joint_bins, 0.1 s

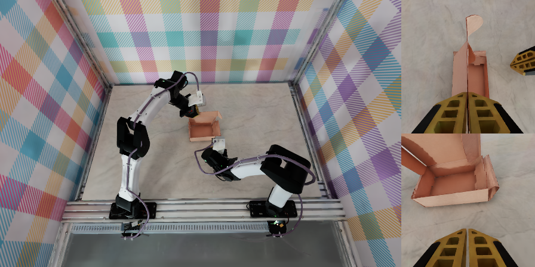R joints 58 96 34 16 38 44, 279 -54 54, 81 14 -57, 6 -98 -16, 0. L joints -24 126 119 -65 34 57, 412 20 165, 0 -61 -79, -100 -5 4, 1. Camera -162 0 963, 50 0 -86, -1 -100 -1

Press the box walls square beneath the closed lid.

128 128 128 128 128 128 0 128 128 128 128 128 128 0
